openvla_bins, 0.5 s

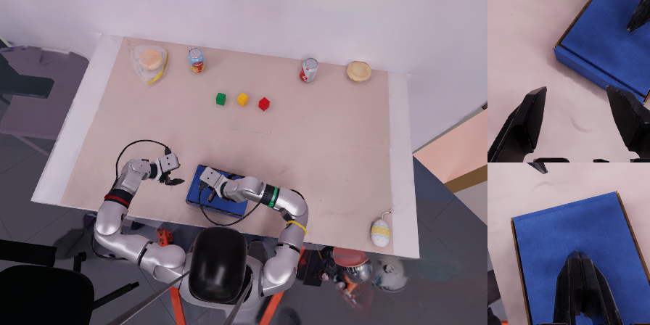R -116 84 1020, -58 -1 82, 49 -80 34, 0. L -224 36 1020, 62 8 78, 32 88 -35, 59. Camera 1057, 2 -36 -93

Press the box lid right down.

127 130 138 128 128 128 0 128 128 128 128 128 129 183
